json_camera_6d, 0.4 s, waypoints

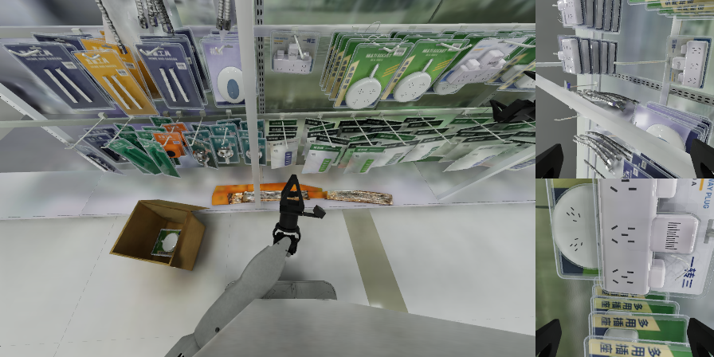R 753 -277 529, -16 -83 54, 0 -55 -84, 89. L 80 5 516, 12 -98 -16, 9 -15 98, 89. Base. Camera 1164, 0 -54 -84
{"right": {"position": [0.753, -0.277, 0.529], "rotation": [-0.988, 0.133, -0.082, -0.004, -0.549, -0.836], "gripper": 0.089}, "left": {"position": [0.080, 0.005, 0.516], "rotation": [0.989, 0.129, -0.067, 0.086, -0.153, 0.984], "gripper": 0.089}, "base": [0.000, 0.000, 0.000]}

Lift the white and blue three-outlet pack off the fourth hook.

{"right": {"position": [0.749, -0.298, 0.538], "rotation": [-0.989, 0.128, -0.077, -0.005, -0.544, -0.839], "gripper": 0.089}, "left": {"position": [0.080, 0.005, 0.516], "rotation": [0.989, 0.130, -0.066, 0.086, -0.155, 0.984], "gripper": 0.090}, "base": [0.000, 0.000, 0.000]}
